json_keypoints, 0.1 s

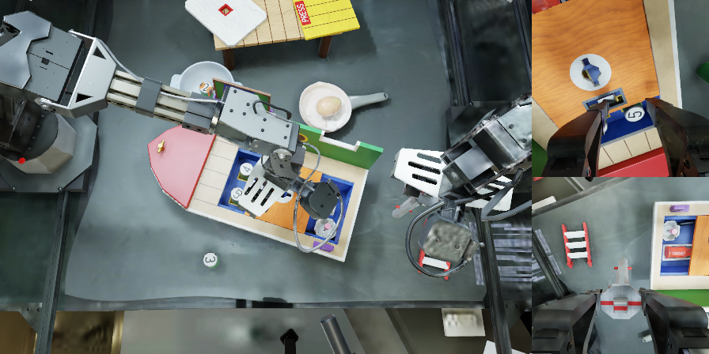R -154 -231 218, -1 0 -100, 33 94 -1, 38. L -118 22 87, -12 12 -99, -83 53 16, 36. Camera -313 20 825, 30 -1 -95, 0 -100 1
{"right": {"points": [-152.1, -230.7, 338.4, -163.1, -258.4, 218.6, -144.2, -204.0, 218.1]}, "left": {"points": [-103.7, 7.6, 205.1, -140.8, 37.0, 91.3, -94.3, 7.7, 82.2]}}

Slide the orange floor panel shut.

{"right": {"points": [-151.9, -230.9, 338.3, -161.1, -253.4, 218.5, -145.8, -209.2, 218.1]}, "left": {"points": [-100.4, 8.2, 212.3, -141.2, 26.2, 97.5, -90.9, 6.0, 89.6]}}
